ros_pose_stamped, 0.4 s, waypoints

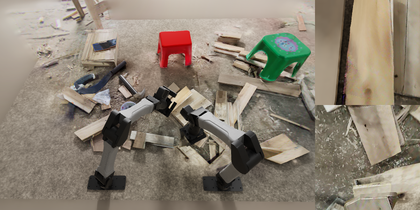R 206 -116 78, 0 0 -100, -87 -50 0, 55. L 419 -6 49, 46 -39 -80, -65 -76 0, 71. Camera -154 13 986, 55 2 -83, 1 -100 -2
right_pose: {position: {x: 0.2059, y: -0.1159, z: 0.0780}, orientation: {x: 0.866, y: -0.501, z: 0.000, w: 0.003}}
right_gripper: {position: 0.0547}
left_pose: {position: {x: 0.4186, y: -0.0056, z: 0.0493}, orientation: {x: 0.891, y: -0.326, z: 0.297, w: 0.108}}
left_gripper: {position: 0.0707}

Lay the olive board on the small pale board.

right_pose: {position: {x: 0.2007, y: -0.1224, z: 0.0616}, orientation: {x: 0.868, y: -0.497, z: -0.006, w: 0.013}}
right_gripper: {position: 0.0357}
left_pose: {position: {x: 0.4025, y: -0.0484, z: 0.0571}, orientation: {x: 0.886, y: -0.332, z: 0.301, w: 0.120}}
left_gripper: {position: 0.0556}
